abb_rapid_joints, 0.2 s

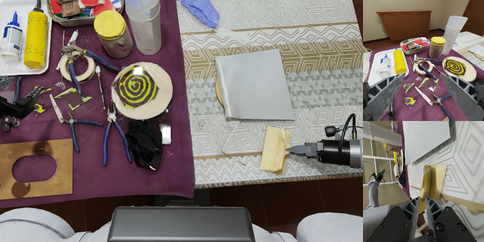R joints -73 -11 14 -71 90 32 66, 208 -319 39, 10 86 -50, -6 -50 -86, 8. L joints 139 -44 -133 -111 -39 28 -37, 351 403 183, 75 -30 -59, -36 -93 1, 78. Camera 102 1 845, 24 0 -97, 0 -100 0
T_ROB_R: MoveAbsJ [-73.4,-11.5,14.5,-70.9,90.0,31.5,65.6], vmax, fine, tool0;
T_ROB_R: g_MoveTo 8.3;
T_ROB_L: MoveAbsJ [138.9,-43.9,-132.8,-111.1,-39.0,27.9,-36.6], vmax, fine, tool0;
T_ROB_L: g_MoveTo 78.4;

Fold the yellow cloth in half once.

T_ROB_R: MoveAbsJ [-73.3,-11.5,14.5,-70.6,90.0,31.3,65.7], vmax, fine, tool0;
T_ROB_R: g_MoveTo 0.0;
